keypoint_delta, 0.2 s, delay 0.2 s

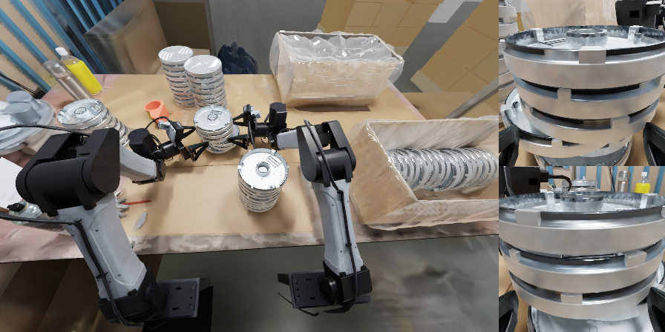R -55 463 462, -100 4 0, 0 0 100, 98. L -179 464 427, 78 5 62, 62 1 -78, 97. Camera 548, 2 84 54, 100 -3 0

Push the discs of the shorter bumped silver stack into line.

R484500499495501530507501500 L506499504485499523503501490
